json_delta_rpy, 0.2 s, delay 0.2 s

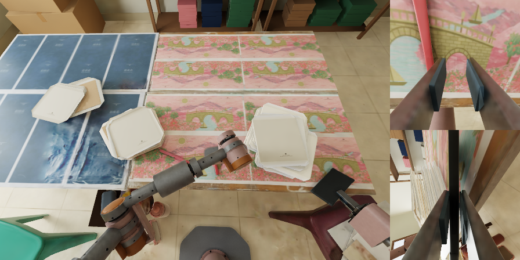R 399 -439 45, 85 31 -42, -39 -16 -91, 10. L 518 -4 43, 4 -11 -99, 12 -99 11, 22. Camera 318 93 757, 44 4 -90, 3 -100 -3

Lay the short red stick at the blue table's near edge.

{"right": {"position": {"x": 0.5, "y": -0.2, "z": 0.0}, "grip": 0.03}, "left": {"position": {"x": 2.8, "y": 5.7, "z": -13.5}, "rotation": {"roll": -0.1, "pitch": -0.2, "yaw": -0.2}, "grip": 0.36}}
